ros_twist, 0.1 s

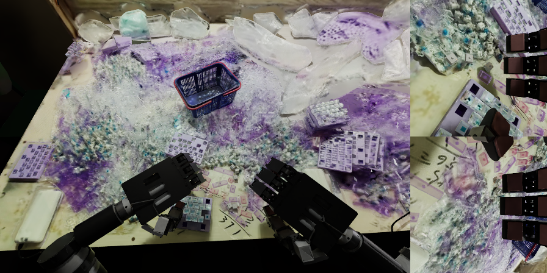R 327 -180 105, 1 85 -53, 99 5 11, 36, tips -23 92 161, -34 129 158, -38 149 132, -36 167 106. L 351 52 57, -30 -78 -54, -95 24 17, 46, tips -21 -99 156, -28 -145 160, -35 -164 135, -34 -183 108. Camera 215 1 619, 53 -3 -85, -3 -100 2

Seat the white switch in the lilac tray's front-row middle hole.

right_twist: {linear: {x: 0.000, y: 0.000, z: 0.000}, angular: {x: 0.00, y: 0.00, z: 0.00}}
right_gripper: {position: 0.035}
right_thumb: {thumb_x: 0.000, thumb_y: 0.000, thumb_z: 0.000}
right_index: {index_x: 0.000, index_y: 0.000, index_z: 0.000}
right_middle: {middle_x: 0.000, middle_y: 0.000, middle_z: 0.000}
right_ring: {ring_x: 0.000, ring_y: 0.000, ring_z: 0.000}
left_twist: {linear: {x: 0.013, y: -0.003, z: 0.001}, angular: {x: 0.00, y: 0.00, z: 0.00}}
left_gripper: {position: 0.045}
left_thumb: {thumb_x: 0.000, thumb_y: 0.000, thumb_z: 0.000}
left_index: {index_x: 0.000, index_y: 0.000, index_z: 0.000}
left_middle: {middle_x: 0.000, middle_y: 0.000, middle_z: 0.000}
left_ring: {ring_x: 0.000, ring_y: 0.000, ring_z: 0.000}
